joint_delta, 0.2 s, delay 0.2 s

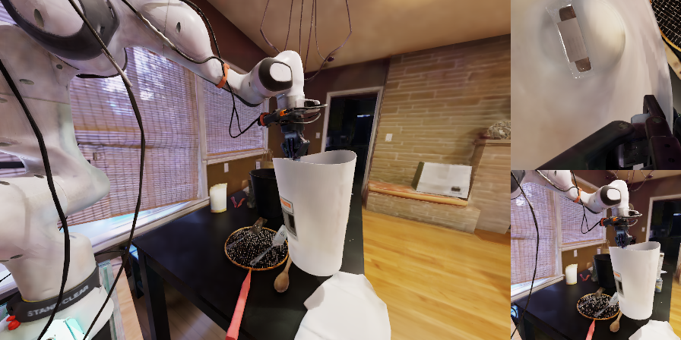R joints -46 7 27 -97 -11 108 7, 571 -239 406, 2 -13 -99, 37 92 -12, 4. Camera 87 -524 510, 70 69 -21, 70 -71 1

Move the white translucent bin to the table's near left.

R504475507469509507513496
